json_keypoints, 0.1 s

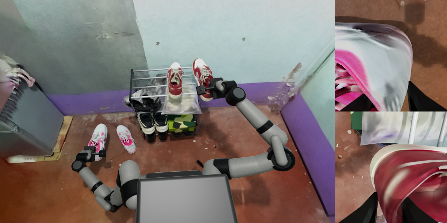R 466 -239 673, 39 13 -91, 91 11 40, 25. L 331 526 242, 27 9 -96, -96 4 -26, 32. Camera -129 15 1448, 54 -1 -84, -6 -100 -2
{"right": {"points": [419.5, -254.2, 782.2, 445.9, -241.3, 663.7, 486.4, -236.5, 681.6]}, "left": {"points": [299.3, 515.7, 357.0, 306.0, 526.9, 234.9, 356.3, 525.1, 248.6]}}

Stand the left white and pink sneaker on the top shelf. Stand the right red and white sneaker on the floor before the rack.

{"right": {"points": [399.8, -277.6, 764.5, 430.6, -257.6, 648.7, 464.1, -250.8, 665.0]}, "left": {"points": [314.2, 510.2, 379.4, 328.3, 521.1, 258.5, 372.2, 518.7, 272.2]}}
